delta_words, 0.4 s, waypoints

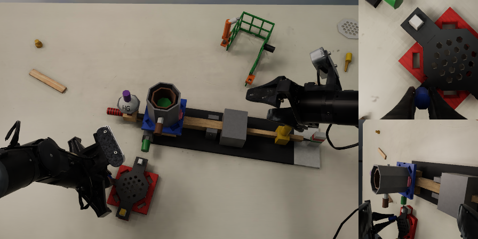R 168 540 301, -75 57 34, 60 80 -2, 90. L -142 665 190, 30 94 15, 47 -1 -88, 13. Camera 705, 1 90 44, 100 -1 0

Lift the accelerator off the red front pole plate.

R down 1 tipaway 0 close 1 L right 1 up 7 away 1 ccw 1 close 13
